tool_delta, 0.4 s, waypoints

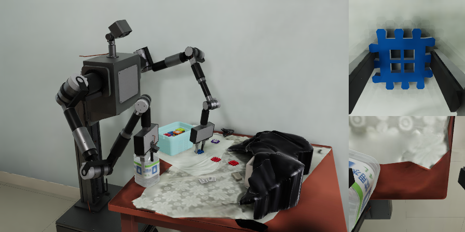R -117 702 1312, 1 100 1, -36 1 -93, 82. L 147 867 1783, -10 99 11, 73 0 69, 43. Camera 881, 0 34 94, 100 0 0

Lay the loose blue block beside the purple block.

R500500500500500500500 L500500481500500500493
